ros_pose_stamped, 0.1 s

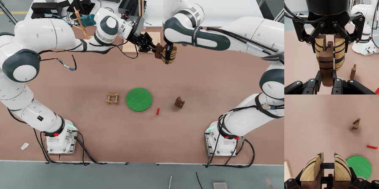R 360 -167 368, -2 -8 -100, -97 24 0, 83. L 384 -80 378, -19 -83 -52, -98 22 0, 26. Camera -281 -27 1123, 44 2 -90, 2 -100 -1
right_pose: {position: {x: 0.3596, y: -0.1667, z: 0.3680}, orientation: {x: 0.617, y: -0.786, z: 0.027, w: 0.032}}
right_gripper: {position: 0.0831}
left_pose: {position: {x: 0.3837, y: -0.0797, z: 0.3781}, orientation: {x: 0.544, y: -0.681, z: 0.306, w: 0.383}}
left_gripper: {position: 0.0259}

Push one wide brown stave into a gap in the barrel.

right_pose: {position: {x: 0.3596, y: -0.1667, z: 0.3679}, orientation: {x: 0.616, y: -0.786, z: 0.026, w: 0.031}}
right_gripper: {position: 0.0438}
left_pose: {position: {x: 0.3833, y: -0.0840, z: 0.3782}, orientation: {x: 0.544, y: -0.681, z: 0.307, w: 0.383}}
left_gripper: {position: 0.0001}
